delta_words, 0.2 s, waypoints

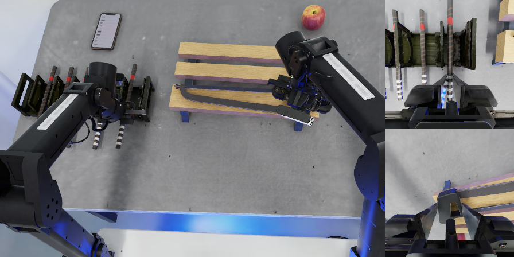R 213 762 406, 18 98 11, -88 11 46, 56. L -263 794 403, 2 96 28, 100 1 -10, 12. Camera 863, -8 91 41, 100 9 0

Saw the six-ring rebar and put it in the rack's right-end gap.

R left 1 down 11 away 3 tipaway 0 close 41 L right 1 down 26 away 4 tipaway 1 close 12
